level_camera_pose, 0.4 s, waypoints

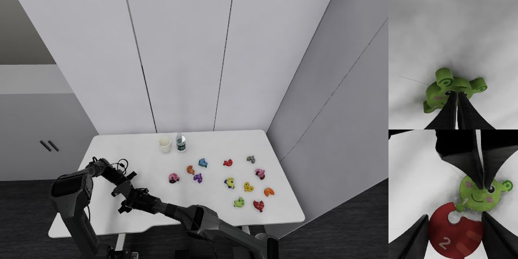R -289 835 312, -34 89 30, 71 3 70, 48. L -305 854 369, 51 84 -16, 66 -27 71, 0. Camera 880, 1 72 69, 100 -1 0
R428709328466589530571503570048 L424713342551584484566473571000

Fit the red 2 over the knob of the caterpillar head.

R427709328464588530570504571038 L424714342551584483566474570000
